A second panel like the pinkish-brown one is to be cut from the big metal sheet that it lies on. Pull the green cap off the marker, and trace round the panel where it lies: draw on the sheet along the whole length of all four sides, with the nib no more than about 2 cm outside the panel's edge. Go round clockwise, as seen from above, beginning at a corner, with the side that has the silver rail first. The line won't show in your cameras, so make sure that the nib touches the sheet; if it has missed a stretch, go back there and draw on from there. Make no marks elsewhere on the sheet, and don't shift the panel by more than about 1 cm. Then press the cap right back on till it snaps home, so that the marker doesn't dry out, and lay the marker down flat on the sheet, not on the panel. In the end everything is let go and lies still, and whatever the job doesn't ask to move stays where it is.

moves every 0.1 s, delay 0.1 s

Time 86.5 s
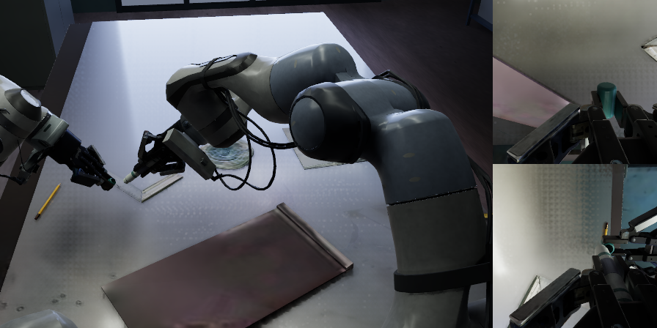C534 R435676505424565502435424496019e540588410 L417688508564576500499500600019e387591397

R490489509500503505490
R490489508500503505490
R491491507500502504490
R493494505500502503490
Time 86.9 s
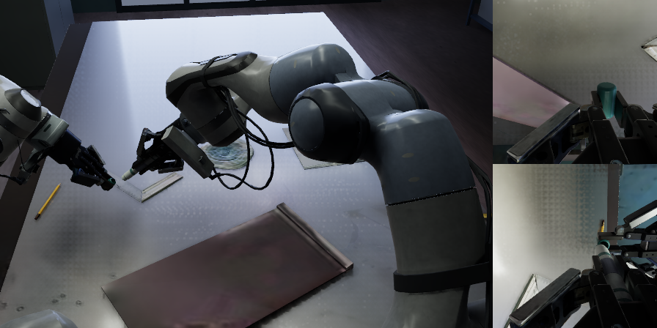C534 R434674506423563503437423498019e539589411 L417688508564576500499500600019e387591397

R496498503
hold
hold
hold
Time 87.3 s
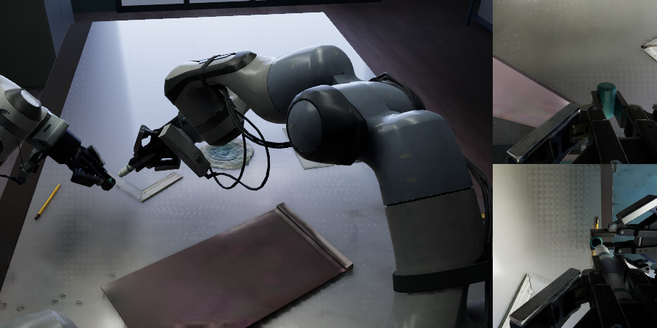C534 R432673507421562504438421499019e539589411 L417688508564576500499500600019e387591397

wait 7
R500501499
R499502498
R497504498
R495505498
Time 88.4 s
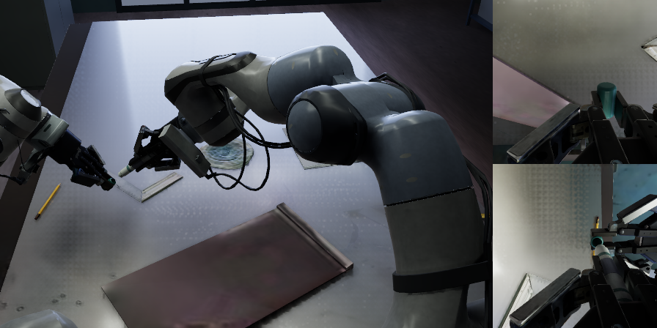C534 R432673507421562504438421499019e539589411 L417688508564576500499500600019e387591397

R492508499
R490510500
R488512501
R485513501
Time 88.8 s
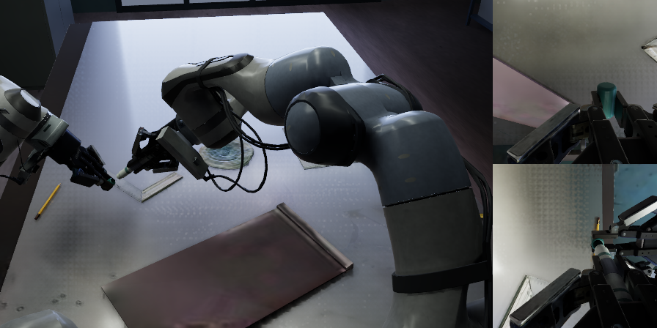C534 R431675507422562504438422499019e538590411 L417688508564576500499500600019e387591397

R484512501
R484512501
R482514501 L506494501
R479516501 L513490501
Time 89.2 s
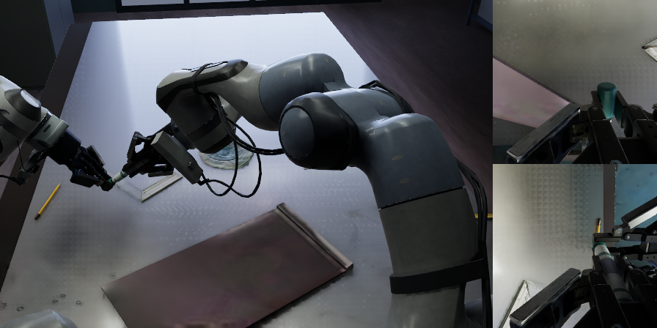C534 R428677507421562504438421499019e536593412 L417688508564577500499500600019e388591397

R476519501 L520484500
R473522501 L526480499
R477520499 L527481498
R480519498 L528482497497500497490
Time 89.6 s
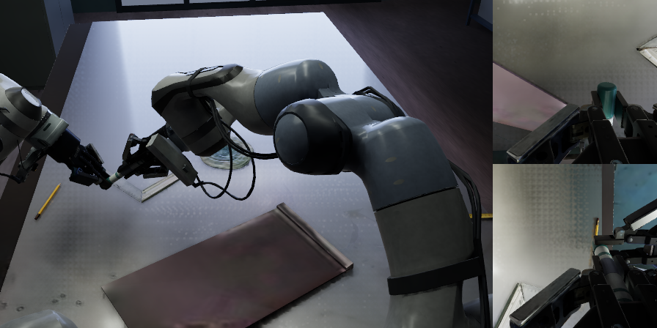C534 R424679508421561505439421498019e534596413 L416687509562578503499498600019e388590397

R483519496 L531482495497501496490
R484520495 L532483494496501496490
R492514495 L525489494496501496490
R498509494 L519493495496501496490
R503505494 L514497495496501496490
R504504494 L513498495496501496490
R507501494 L510500495496501496490
R510499493 L507502495496501496490
R513497493 L504504496496501496490
R515495494 L502506496497501496490
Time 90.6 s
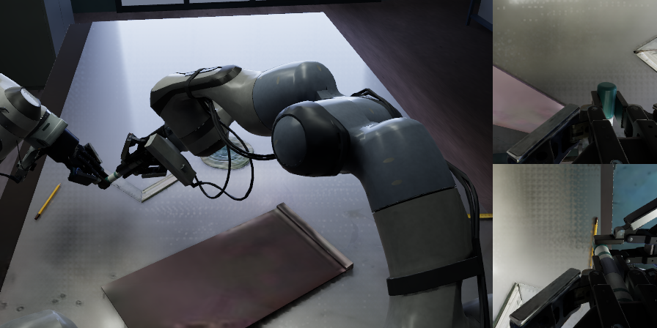C534 R424679508420560505439420498019e534596413 L415687509562579503498497600019e388590396

R512497495 L504504497497501496490
R509499496 L506502498497500496490
R506501496 L508500498497500497490
R506501496 L507500498497500497490
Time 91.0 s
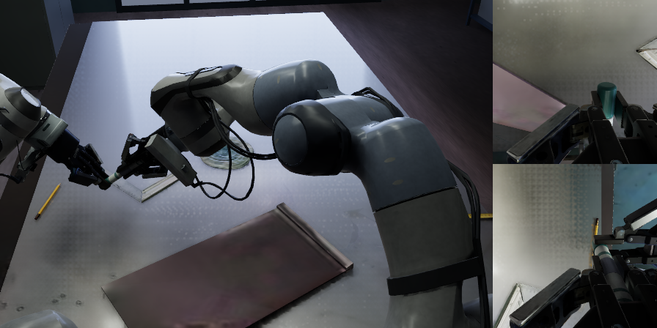C534 R424679508421561504439421498019e534596413 L415687508562578502498498600019e388590396

R506501496 L507500498497500497490
R506501496 L507500498497500497490
R506501496 L507500498497500497490
R506501496 L507500498497500497490
R506501497 L507500499498500497490
R505500498 L506499500498500497490
R503500499 L504498501
L502498502
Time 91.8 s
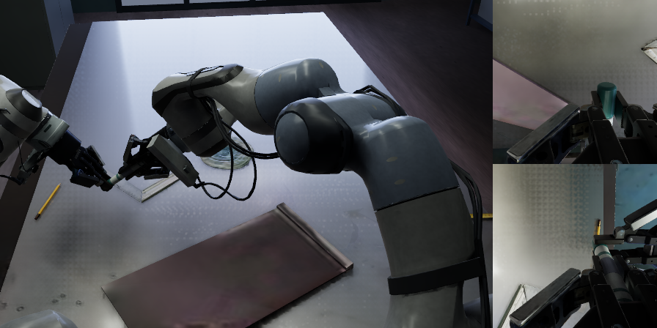C534 R425679507421561504439421498019e535595413 L417688507563577501499500600019e388590397

L501498503
L500499503
L499499503
L499499503
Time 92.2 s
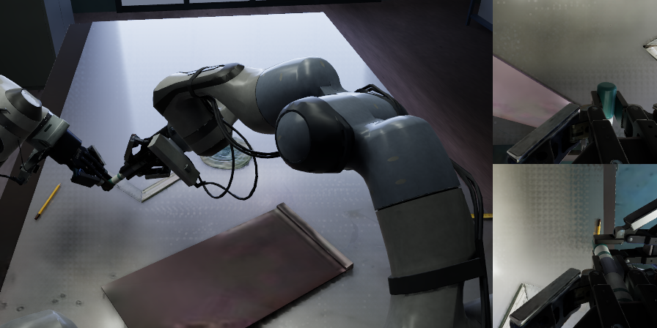C534 R426679507421561504438421499019e535594413 L417688507564576500499501600019e388591397

L499499503
L499499503
R498500500 L499499503
R498501499 L498499502
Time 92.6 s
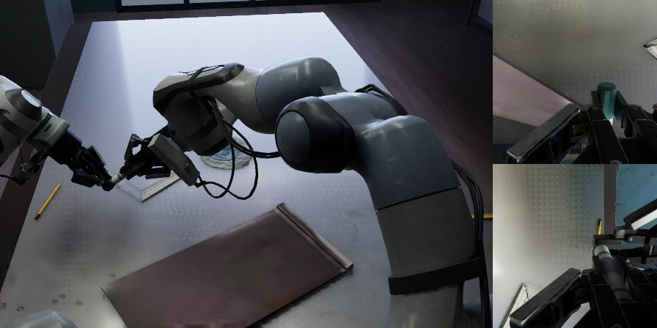C534 R426679507421562504438421499019e535594413 L418688508565576500499501600019e388591397

R498501499 L498499502
R498501499 L498500502
R498501499 L498500502
R498501499 L498500502
R498501499500499500530 L498500502
R498501499500499500530 L498500502
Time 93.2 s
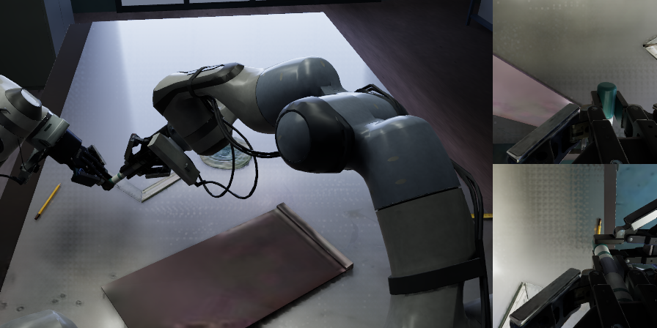C534 R426679507422562504438422499019e535594413 L418687508565576500499501600019e388591397

R498502499499499500530 L499500502
R498501500499500501522
R499501501500500501508 L502503498
R500500502 L503504497
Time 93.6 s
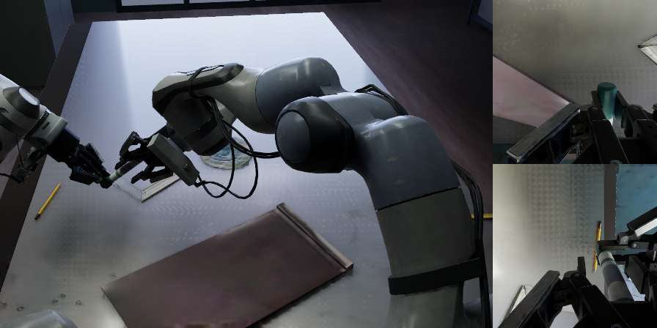C534 R426679506422562503438422499049e535595413 L416687509565576501497500600019e387591397

R500500503 L503503497
R500499503 L503502497
R499498503 L503502498
R499498503 L502501497
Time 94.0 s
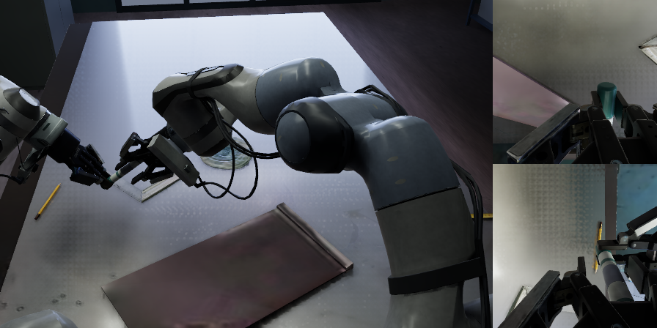C534 R426679506422562503438422499049e535595413 L417687509565576501497501600019e387591397

R499498502 L502501497
R499498501 L502501497
R499499501 L501501497
L501501497
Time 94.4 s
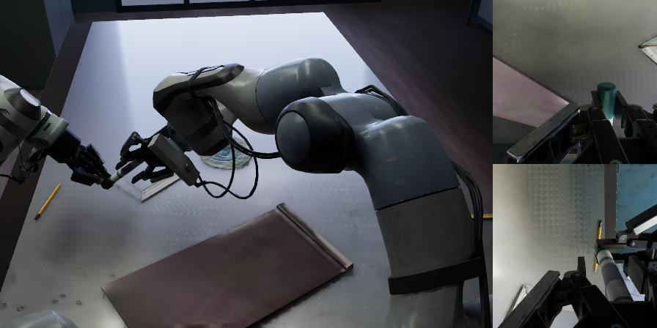C534 R426679507422562503438422499049e535595413 L417687509565576501498501600019e387591397

R507493500 L500500497
R516486499 L500500498
R528477499
R538469497 L497499499
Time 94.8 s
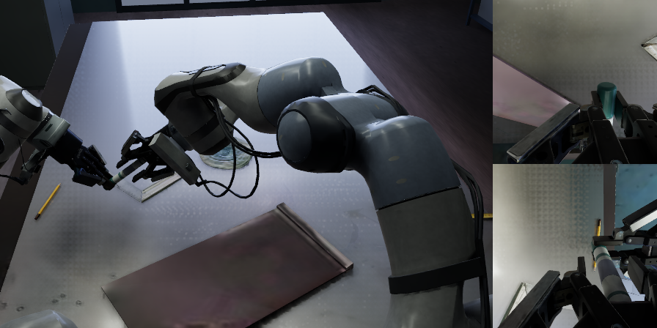C534 R427678508421561503439421499049e536594413 L418688508565576500499501600019e388591397

R540468494 L494500499
R543465489 L490503499
R544465486 L487506499
R540468484 L487507500
